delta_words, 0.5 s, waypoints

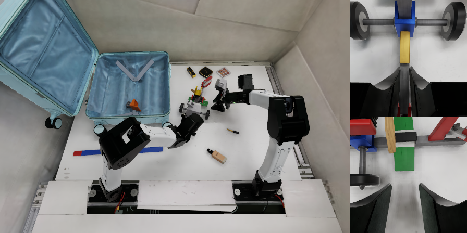R 199 808 549, -81 51 28, 34 2 94, 45. L 72 824 441, 26 55 80, 95 1 -32, 14. Camera 850, -1 86 51, 100 1 0

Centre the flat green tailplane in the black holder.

R right 5 up 13 near 1 tipaway 1 tipleft 1 open 1 L right 0 tipaway 0 close 14
